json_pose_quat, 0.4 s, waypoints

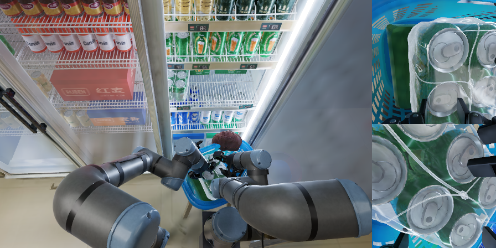R 312 -220 -63, 31 37 -88, 35 81 47, 88. L 241 -150 -46, -1 -37 -93, 43 -84 33, 41. Camera -135 -36 984, 54 0 -84, 3 -100 2
{"right": {"position": [0.312, -0.220, -0.063], "rotation": [0.113, 0.214, 0.945, 0.222], "gripper": 0.088}, "left": {"position": [0.241, -0.150, -0.046], "rotation": [0.185, 0.958, 0.216, -0.046], "gripper": 0.041}}

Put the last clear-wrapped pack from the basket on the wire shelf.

{"right": {"position": [0.311, -0.216, -0.064], "rotation": [0.109, 0.213, 0.944, 0.228]}, "left": {"position": [0.242, -0.152, -0.045], "rotation": [0.191, 0.957, 0.214, -0.044], "gripper": 0.040}}
